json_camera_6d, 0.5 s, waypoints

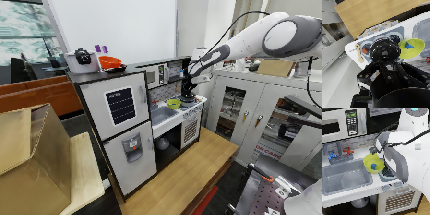R 227 -134 966, -6 69 72, -94 20 -27, 29. Camera 479, -5 -88 -48
{"arm": {"position": [0.227, -0.134, 0.966], "rotation": [0.329, 0.697, -0.637, -0.943, 0.200, -0.267], "gripper": 0.029}}

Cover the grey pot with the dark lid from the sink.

{"arm": {"position": [0.224, -0.134, 0.972], "rotation": [0.328, 0.705, -0.629, -0.943, 0.199, -0.268], "gripper": 0.000}}
